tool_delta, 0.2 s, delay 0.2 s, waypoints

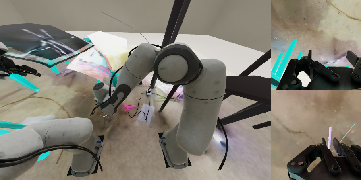R -212 666 337, 1 100 0, 30 0 -96, 25. L -672 322 421, -2 89 46, -100 -1 -3, 88. Camera 697, 2 72 69, 100 -3 0

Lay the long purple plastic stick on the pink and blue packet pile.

R499504506500500499499
